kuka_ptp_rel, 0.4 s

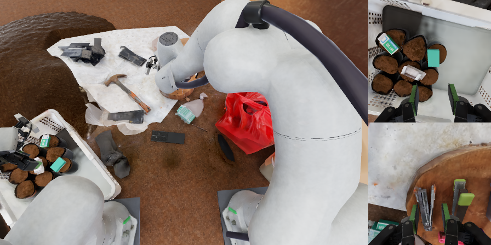R joints 14 55 8 -97 -24 157 -35, 627 8 80, 13 1 -99, 96 -26 12, 41. L joints 61 -6 -12 -166 -2 161 86, 224 500 243, 0 0 -100, -57 -82 0, 52. Camera 69 15 883, 38 -7 -92, -8 -100 5

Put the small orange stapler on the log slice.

R: PTP_REL {A1 -4.30, A2 -15.55, A3 3.23, A4 -11.83, A5 2.19, A6 -3.76, A7 -2.82}
R: GRIP(40.3)
L: GRIP(51.8)
